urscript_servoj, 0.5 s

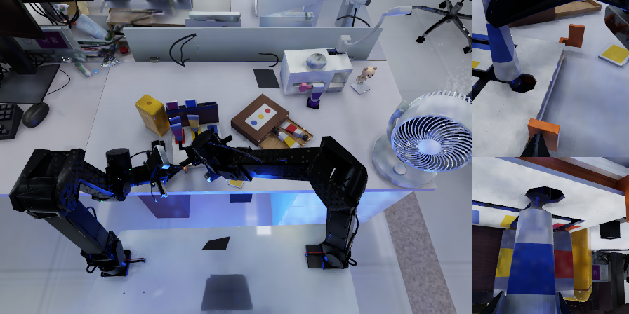R joints 56 106 64 7 21 -166, 330 80 100, 70 42 -58, -52 85 0, 35. L joints -2 97 19 38 58 38, 277 143 36, 36 -86 -35, -92 -39 0, 0. Camera -121 -16 832, 48 -2 -88, -3 -100 1
servoj([0.9749, 1.8585, 1.1088, 0.1154, 0.3705, -2.8941]) # right
rq_move(155) # right
servoj([-0.0278, 1.6934, 0.3380, 0.6601, 1.0133, 0.6626]) # left
rq_move(255) # left

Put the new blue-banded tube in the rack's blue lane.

servoj([0.9340, 1.9342, 1.2260, 0.0720, 0.3728, -2.8904]) # right
rq_move(185) # right
